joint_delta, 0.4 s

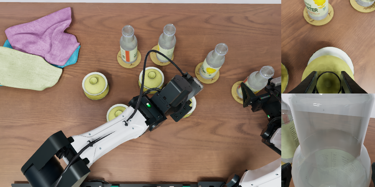R joints -38 106 24 61 -55 -16, 356 -363 101, 93 30 -20, 30 -95 -2, 90. L joints -51 97 65 -14 0 0, 288 -104 136, 43 -53 -74, -77 -63 0, 27. Camera 23 45 913, 34 -2 -94, 0 -100 2

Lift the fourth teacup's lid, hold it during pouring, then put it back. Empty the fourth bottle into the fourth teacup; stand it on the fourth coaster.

R461451470452465468501 L497551496566500496488
